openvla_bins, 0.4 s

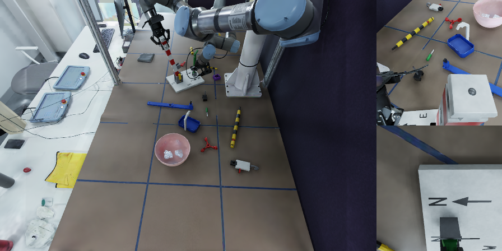R 55 -433 1453, -25 9 96, -88 39 -27, 16. L -148 -512 1218, 40 85 36, -87 47 -14, 34. Camera 1016, -2 -58 -82

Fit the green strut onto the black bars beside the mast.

126 128 128 132 139 119 0 143 120 130 125 122 132 101
